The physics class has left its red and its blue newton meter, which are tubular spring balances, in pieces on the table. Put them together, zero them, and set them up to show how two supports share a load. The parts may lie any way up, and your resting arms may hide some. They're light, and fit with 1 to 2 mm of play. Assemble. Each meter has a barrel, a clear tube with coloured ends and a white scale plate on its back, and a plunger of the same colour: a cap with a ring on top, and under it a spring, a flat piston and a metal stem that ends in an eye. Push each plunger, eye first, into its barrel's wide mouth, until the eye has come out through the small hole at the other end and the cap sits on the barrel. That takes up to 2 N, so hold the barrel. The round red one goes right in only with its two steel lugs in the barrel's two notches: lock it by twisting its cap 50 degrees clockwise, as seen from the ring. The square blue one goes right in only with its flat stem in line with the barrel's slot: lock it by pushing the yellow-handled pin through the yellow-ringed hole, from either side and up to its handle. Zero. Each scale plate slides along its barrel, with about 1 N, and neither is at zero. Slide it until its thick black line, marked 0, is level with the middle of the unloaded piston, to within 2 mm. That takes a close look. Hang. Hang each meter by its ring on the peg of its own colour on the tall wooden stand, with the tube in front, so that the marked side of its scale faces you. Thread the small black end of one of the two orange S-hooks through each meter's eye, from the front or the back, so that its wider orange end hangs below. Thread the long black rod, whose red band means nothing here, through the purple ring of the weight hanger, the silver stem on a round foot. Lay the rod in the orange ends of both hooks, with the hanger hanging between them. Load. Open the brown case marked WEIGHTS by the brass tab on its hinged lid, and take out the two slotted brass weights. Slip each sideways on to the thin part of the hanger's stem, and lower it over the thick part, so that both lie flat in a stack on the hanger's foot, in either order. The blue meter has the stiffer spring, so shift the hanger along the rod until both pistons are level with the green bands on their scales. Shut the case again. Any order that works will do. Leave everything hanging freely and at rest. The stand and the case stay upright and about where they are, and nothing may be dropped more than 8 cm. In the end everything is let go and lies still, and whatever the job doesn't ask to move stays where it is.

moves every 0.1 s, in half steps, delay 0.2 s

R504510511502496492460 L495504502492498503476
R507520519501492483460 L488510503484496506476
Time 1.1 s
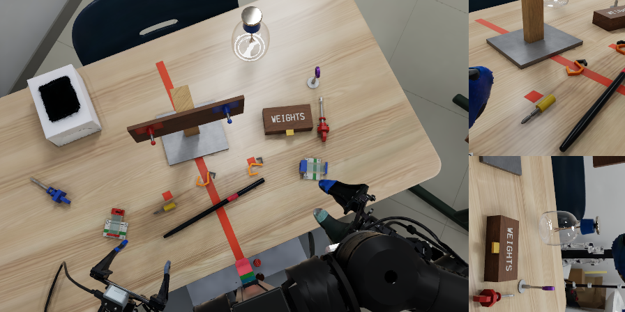C577 R537729282424530558495409542092e597667231 L453745257541497591591501459092e457704188

R513528534504490471460e497518501 L481514502475496506485
R513534543507486466468e496524500 L479518503469494510500e483474475
R516532551509488467480 L476518504466494511500e479470473
R515534549507486466492 L479518502465498510500
R516536547505484465500 L478518501465496510500
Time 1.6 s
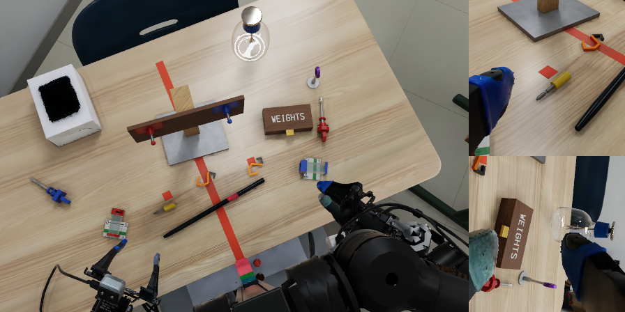C577 R540736287428545553473412538031e597670232 L449748259536516592593498464069e456701185

R516536547506484463500e501522536 L474516504466494511500
R514538546506484463500e499524535 L475518506466494511500e476478491
R512536545505486465500 L476516509468494512500e467476496
R513538543505484465500 L478518505466498513500
R516538542505484465500 L477516507466494511500
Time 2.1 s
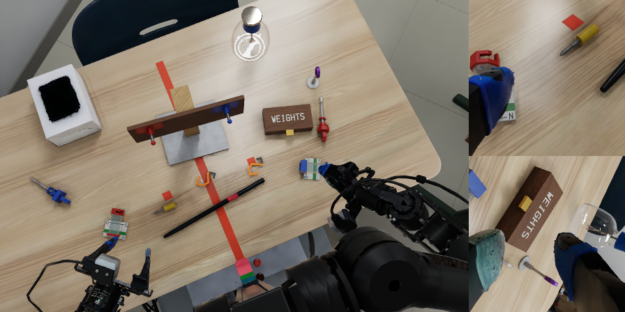C577 R545746299440566546440425528027e598675242 L443754261528549582595495470069e453697182

R516540542505486465500 L473514510466492511500
R516540542505486465500 L471512515468492512500e459486518
R516538542504486462500 L471512515468494512500e450482523
R516538542504486462500 L475514511466500511500
R514536542503484464500 L470514513468496512500
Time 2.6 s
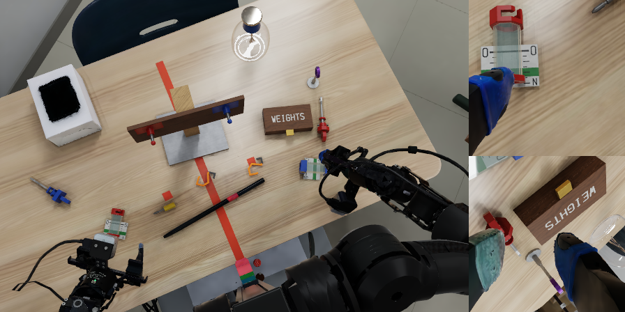C577 R549755308455579543419444517027e596679252 L438759262519572566597495477069e448696184

R513536539503486469500e481520546 L474512514471494511500
R508524526500492480500e487506538 L483504514483496508500e479502526
R510520518500492480500 L484502515487496505500e480500524
R514518522503492479500 L484506506482498505500
R508518521503494484500 L481506509486496507500
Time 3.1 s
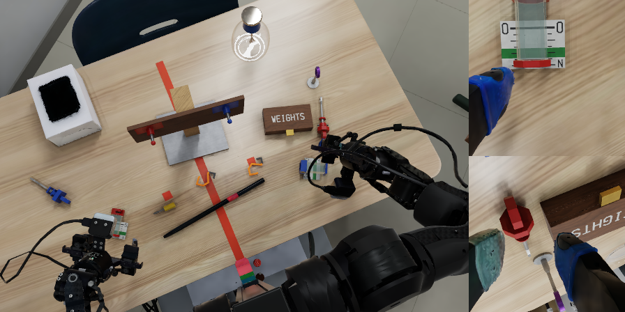C577 R553763318473587541405469504027e592684262 L434763263512588546598496480069e442697191

R503518512500496487500e487502527 L483506508489496506500
R504512511501498489500e491494529 L490506502489496504500
R504504506501498494500 L489506504488496503500
R507500503 L487508505485496504500
L485508509484496506500
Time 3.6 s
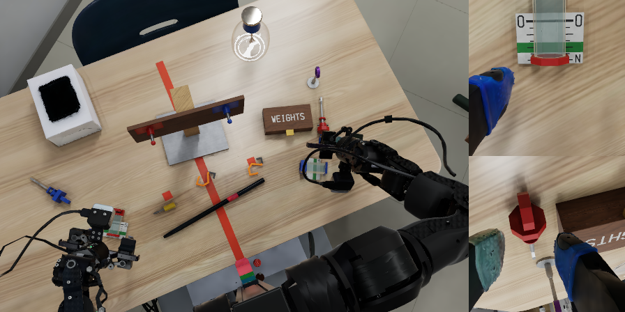C577 R553766321480589541402478500027e590685266 L431764264508593536598499482069e440698196

Re501486518 L485508509484494506500
Re500482520 L490506507489496504500
R505498503 L495502506
L497502501
L496504498
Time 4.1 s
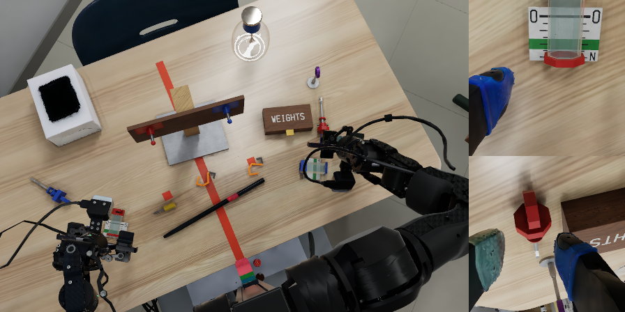C577 R554767321481589541402479500027e590684269 L428766265504597526599500484069e440700201

L497504497
L497502497
hold
hold
hold
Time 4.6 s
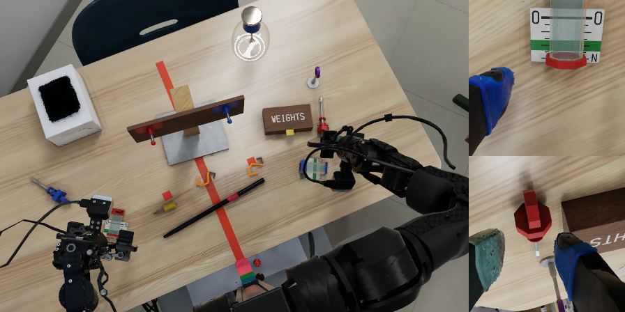C577 R554766321481589541402479500027e590683269 L428766265504597525599500485069e440700202

R496516509 L500518504
R493528515501498498500 L500532509
R492530512 L504530511
R491526505 L505522513
R496522509e486504522 L503518512
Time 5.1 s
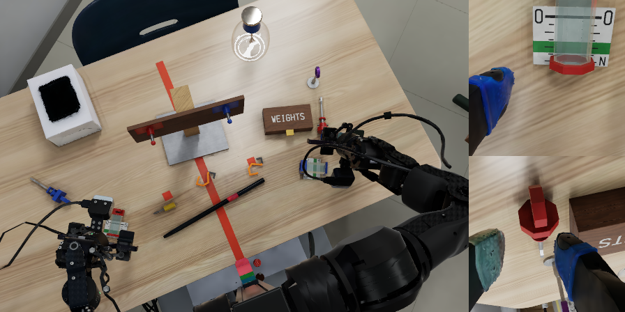C577 R555769324483589543402481500027e588685270 L428770265503597524599501486069e441701203

R495520506e486498525 L504518511
R499516506 L505514509
R501514503 L503512508
R495514502 L503510508
R494514504 L503512508
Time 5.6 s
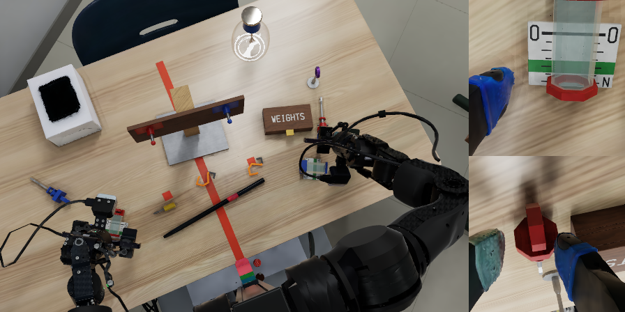C577 R554773326483589542402481500027e585687273 L428774267503597524599501486069e442703206

R496512505e488498517 L504510506
R497508501500500500474e492494516 L502506505503500499468
R501504498501498498474 L502500505503500499468
R501502498498498499487 L501498503501500498480
R499500502500500500494 L503498503501500498486
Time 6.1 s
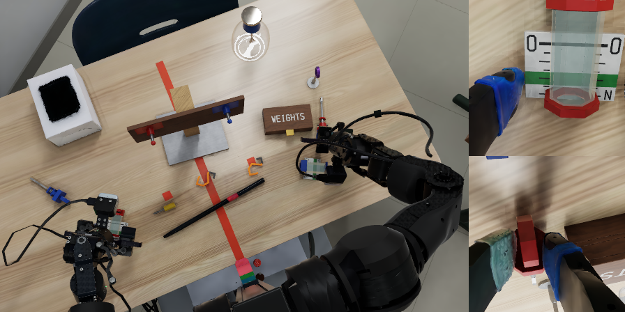C577 R552776326482589542402480500011e582688276 L428777268503597524599501486054e443704208

R499500502500500500494 L502498505501500498486
R499502497500500500494 L501500503501500498486
hold
hold
hold
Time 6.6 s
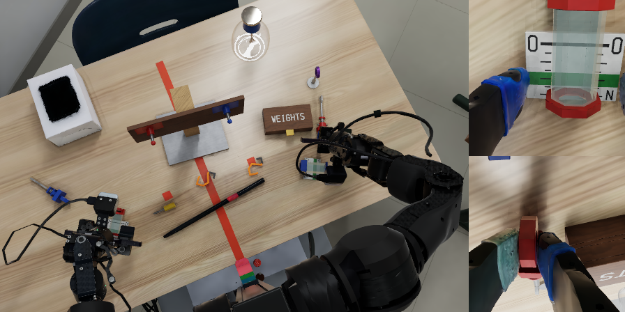C577 R552776326482589542402480499008e583688276 L428777268503597525599500486051e443704208

hold
R501472498497500501494 L500474500
R502446496 L500448500
R493432486488504508494 L518444508516504503490
R479428479480506515494 L535456510527508504490
R477450487487504514494 L535482496517510501490
R479456488484504515494 L537494497517510501490
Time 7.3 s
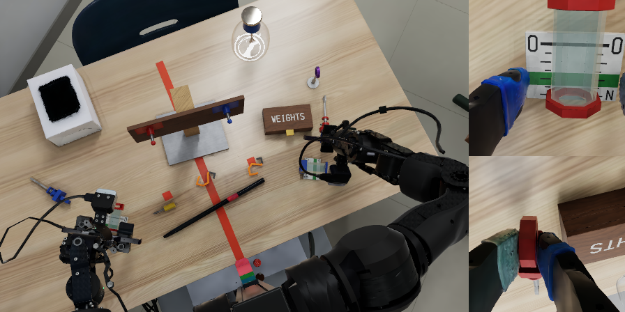C577 R551766322479592534403476504008e587681275 L433767271505594535599501484051e442702203

R477454474476508518494 L544490509528510502490
R471442471472508522494 L563490511533514500490
R473440472472508522494 L566494506533514500490
R473442472472508522494 L567492509533514500490
R471442471473508521494 L571492508531514499490
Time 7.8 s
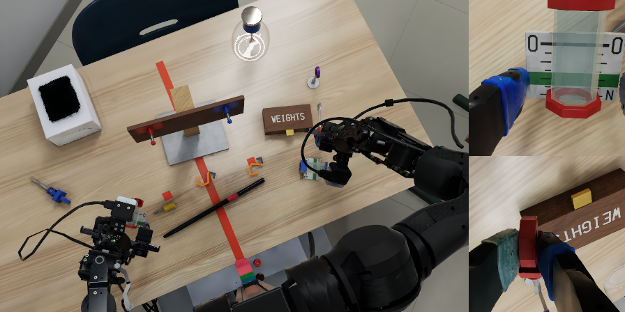C577 R546756316467593518408464516008e591674274 L442764274507584553597507476051e445701196

R471442471473506521494 L568492509532514497490
R471442471472506522494 L567492511534514498490
R473444472472508522494 L566492510533512500490
R474446470472508522494 L567494509531512499490
R472448470472508522494 L566492510533514500490
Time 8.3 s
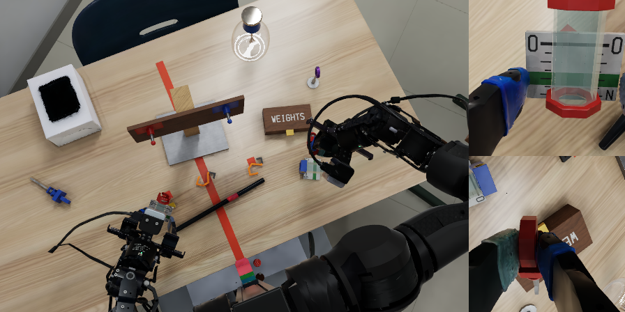C577 R539743307451587497417454533008e593668273 L457760278515564575593516468051e450702191

R474450470472508522494 L562490513533514500490
R472454470472508522494 L564490514533514500490
R475458469471508520494 L563488516534512498490
R474462466470506522494 L564486518536512499490
R475466464470508522494 L564486518535514501490
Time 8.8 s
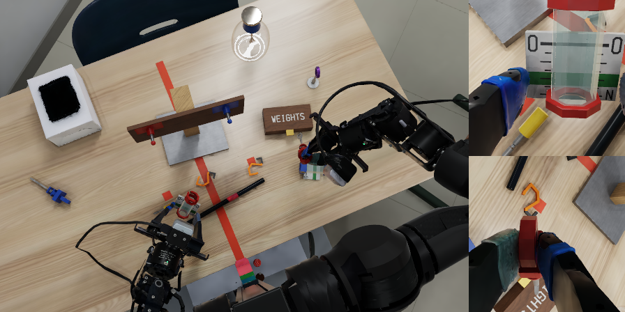C577 R533731299434573481430451552008e594665272 L472757281524539589590526464052e456705192

R477470463468508521494 L566486519535514501490
R478470461468506521494 L563484520536514499490
R476472461468506521494 L563486520536514499490
R475470458468508523494 L563486520538514500490
R475470458466508522494 L565484521538514500490
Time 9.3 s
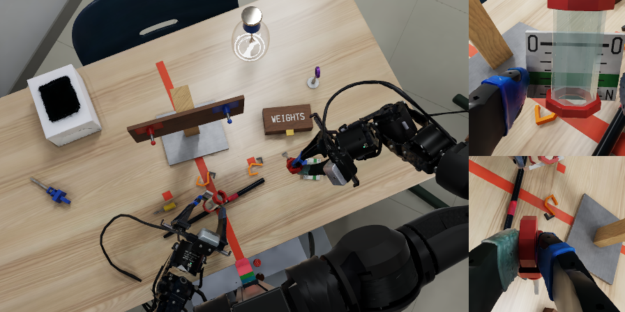C577 R526722292420552471444454569008e594665272 L487754284535511593585537464052e462711199

R479474460468506521494 L562484522533514500490
R487484472481502513494 L543488517522508501490
R486484474481502513494 L521492512509504500490
R483478475480504515494 L507496503
R486482474481504513494 L504498500
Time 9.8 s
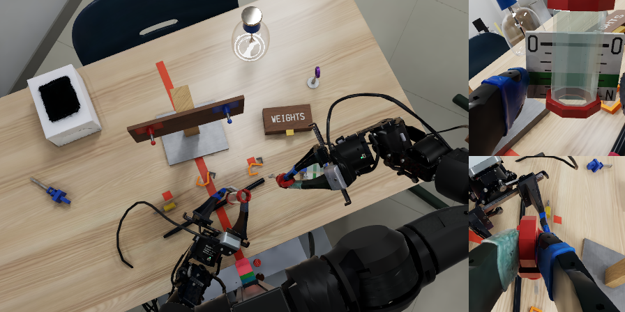C577 R521716285412532466455463582008e594665271 L499751288543489590582546467052e469715210

R486488478483502512494 L503498499
R486492483486502511494 L503498499
R487494485490502508494 L503498499
R492502490494502504494
R492508494
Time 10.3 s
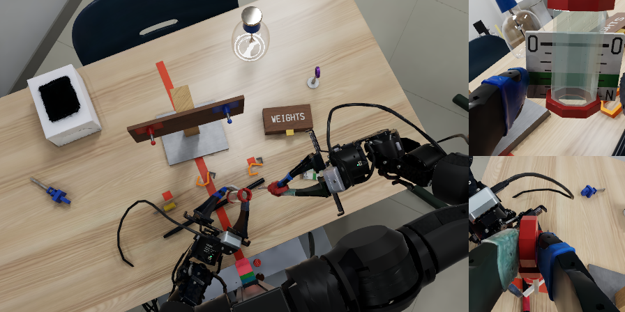C577 R517713280408519466462471588008e594666272 L499751288543488590582546467052e469715211

R493512497
R494514499
R497512501
R498506499
hold
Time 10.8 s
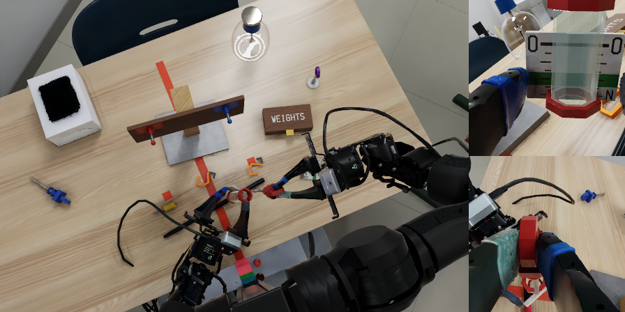C577 R516714280407517466463471588008e593668272 L499751288543488589582546466052e469715211

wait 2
R499504497498498504494
R496508498
R494510499497498505494
R494508499499498506494
R493510501499498506494
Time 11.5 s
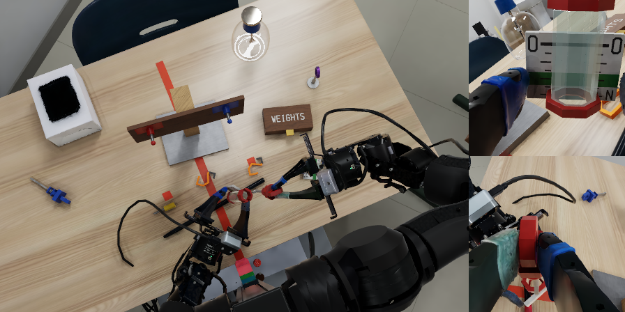C577 R515716280407516466462471588008e593671272 L499751288543488589582546466052e469715211

R495510502
R492514503
R490516502
R486524502
R485526504
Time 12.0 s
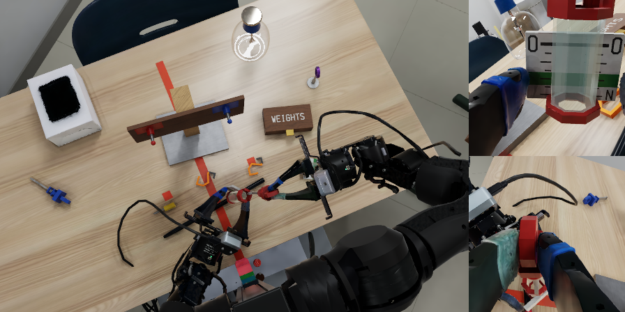C577 R513720280407513465462471588008e591676273 L499751288543488589582546466052e469715211

R485526504
R492516503 L503496499
R492516503 L507490499
R492518503 L509488500
R490522502 L511488501505502498490
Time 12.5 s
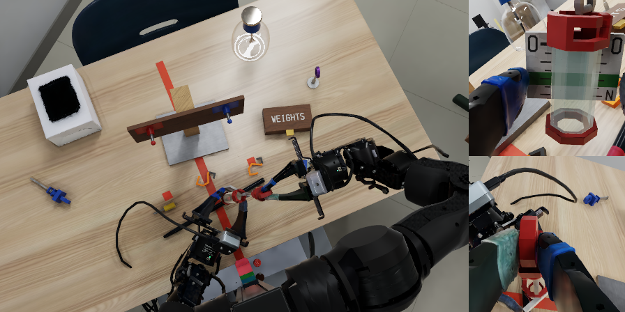C577 R511723280407512465463472588008e589680274 L498753288542491590582546466052e469715211

R490526502 L513486500505504498490
R490530502504500495494 L514486498505504498490
R492534503505500494494 L516486499506504496490
R496532505507502490494 L516484499508506497490
R499532506508502488494 L515482500508506497490
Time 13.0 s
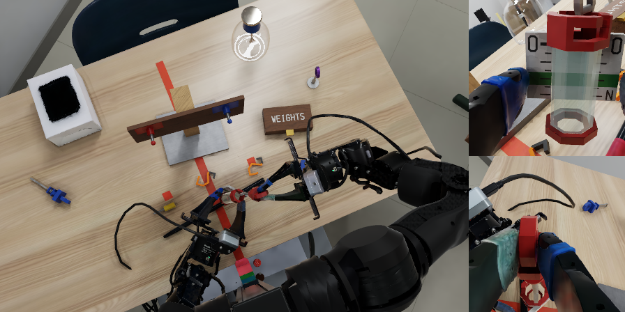C577 R509724280407507463463472588008e587683274 L497754288540493591582547467052e469715211

R501530507508502488494 L515480500508506497490
R503530508508502488494 L515480500508506497490
R503530508508502488494 L515480500508506497490
R503532508508502486494 L515482500508506497490
R503532508508502486494 L516482499509506495490
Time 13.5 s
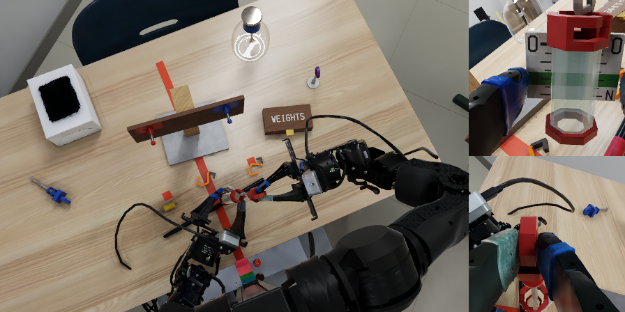C577 R508724280407506463463472588008e586684274 L497754288540493591582547467052e469715211

R503532508508502486494 L516482499509506495490
R503530508508504486494 L515480500508506497490
R503530508508504488494 L514480502508506497490
R502530510508504488494 L513480500508506497490
R503530508508502486494 L514482498508506497490
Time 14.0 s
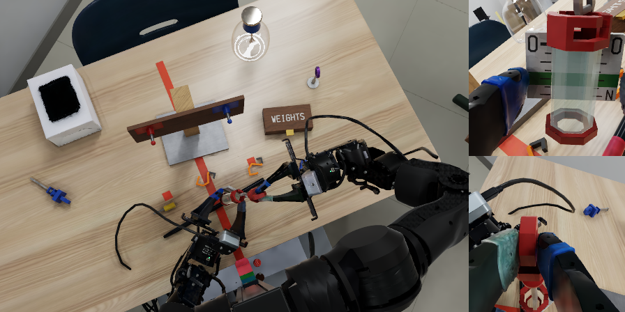C577 R508724280407506463463471588008e586684274 L497754288540493591582546467052e469715211

R503530508508502486494 L514482498508506497490
R503530508508502486494 L514482498508506497490
R507524508508502488494 L513482500508506497490
R513514506508502488494 L515482500508506497490
R515508507508504488494 L513482500508506497490
R515504507508504488494 L511486501505504498490
R515506507506504487494 L504494500
R515502507507502490494
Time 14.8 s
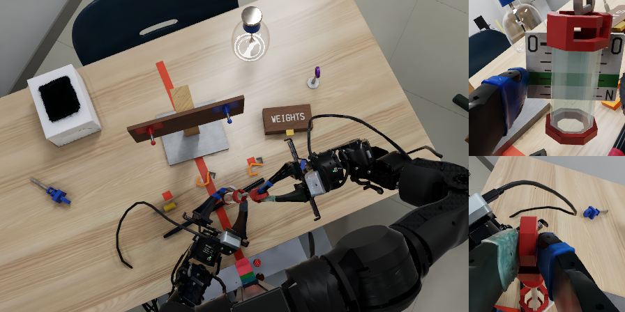C577 R510722279407506463462471588008e588682274 L498752288542490590582547467052e469715211

R515500507507502490494 L498506499
R515498507506502492494 L493510501
R515496507506504492494 L488514501495496502490
R515490505503502493494 L485516500495496502490
R514484504 L484516501494494504490
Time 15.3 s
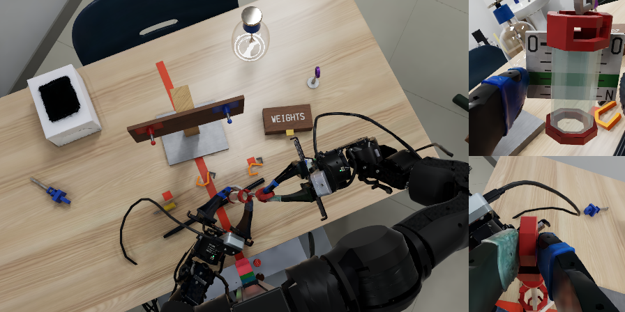C577 R512719279408510463462471588008e590677273 L501749288545485588582546466052e470715211

R512478503 L486516502492494503490
R509474500 L488512501495496502490
R510476498 L494506499
R504486500 L496506500
R497498501 L496504498
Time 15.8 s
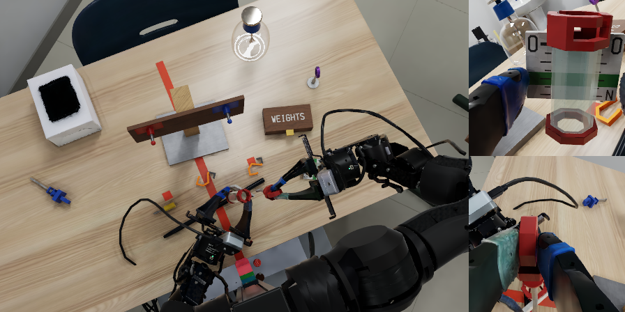C577 R515716280408514464462470588008e592672273 L500750288544487589582546466052e470715211

R497500501
hold
hold
hold
hold
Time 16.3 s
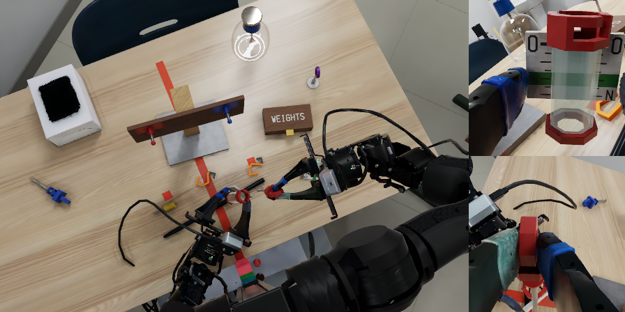C577 R516715280408514464462470588008e593671272 L500751288544488589582546466052e470715211

R499502502
R497508503
R495510502
R495510502
R495510502
R494512504498502499494
R495512502
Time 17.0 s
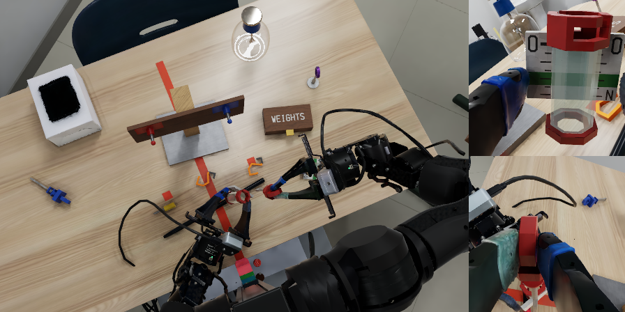C577 R515717280408514465462470588008e592673273 L500751288544488589582546466052e470715211

R497512503
R495514502
R493516501499500497494
R496510500
R496512500
